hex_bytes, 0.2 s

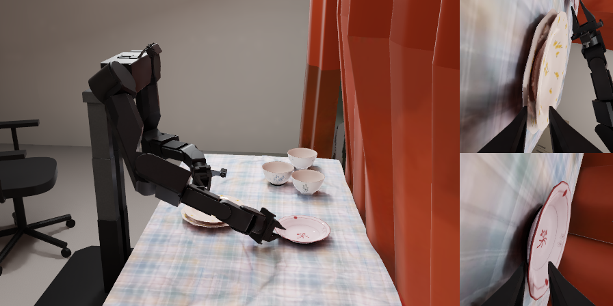R 163 775 1384, 76 50 42, 44 -87 24, 25. L -88 766 1670, 27 41 -87, 12 -91 -39, 24. Camera 813, 0 34 94, 100 0 0

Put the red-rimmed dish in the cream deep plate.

7F780782B800800800BD394E7F16CD89E82087CA99
